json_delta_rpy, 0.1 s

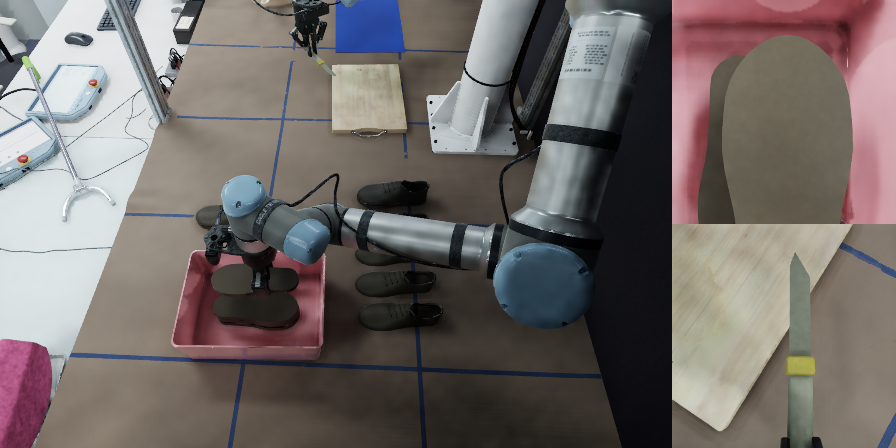R 514 -234 98, -14 22 -97, 84 54 0, 17. L 560 641 115, 0 0 -100, 3 -100 0, 63. Camera 382 1123 1031, 2 -57 -82, -100 -3 -1

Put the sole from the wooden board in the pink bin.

{"right": {"grip": 0.00}, "left": {"position": {"x": 0.0, "y": 1.4, "z": -1.4}, "grip": 0.26}}
